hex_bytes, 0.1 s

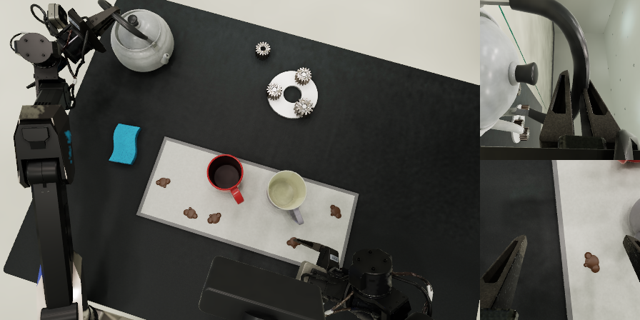R 108 672 -86, -68 68 28, 38 0 92, 89. L -294 624 475, 69 0 73, 2 -100 -2, 11. Camera 810, 0 98 20, 100 0 0

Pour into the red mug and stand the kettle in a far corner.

7EA7E87E382480F7D51AD8047C97FF8087F9800FFF
